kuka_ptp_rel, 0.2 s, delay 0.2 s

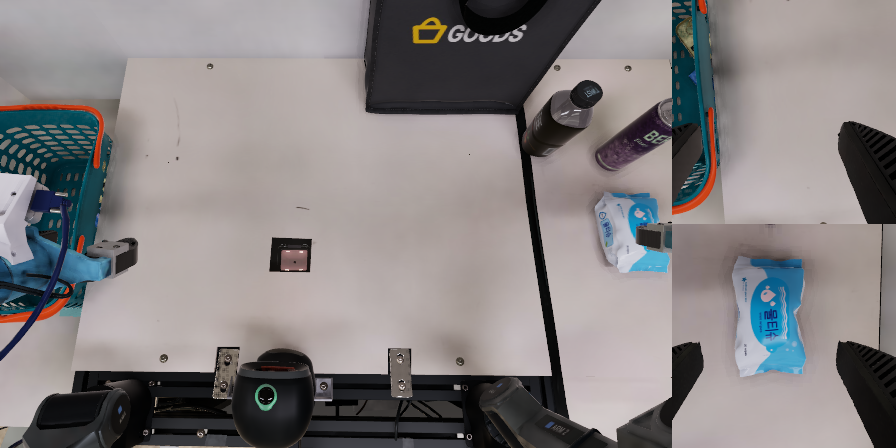R joints -56 89 -71 15 62 -59, 247 -538 282, 34 -10 -94, -1 -99 10, 93. L joints 4 53 -48 -5 64 12, 219 287 312, 45 -4 -89, -10 -99 0, 94. Camera 99 -49 827, 28 1 -96, 1 -100 -1

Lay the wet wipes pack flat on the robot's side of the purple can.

R: PTP_REL {A1 0.04, A2 0.14, A3 -0.16, A4 -0.03, A5 -0.01, A6 0.05}
R: GRIP(93.7)
L: PTP_REL {A1 0.28, A2 0.00, A3 0.13, A4 -0.15, A5 -0.10, A6 0.33}
